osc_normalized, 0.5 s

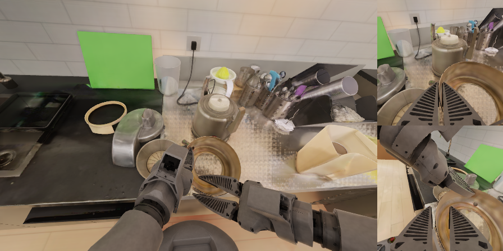R 343 19 149, 46 71 -53, 88 -43 18, 40. L 462 51 156, 79 -35 -51, -43 -90 -4, 8. Camera 230 94 563, 64 -11 -76, -8 -99 7

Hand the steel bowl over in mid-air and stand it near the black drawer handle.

[-0.038, -0.047, 0.110, 0.000, 0.000, 0.000, 0.30, -0.002, 0.006, -0.007, 0.005, 0.001, 0.002, 1.00]
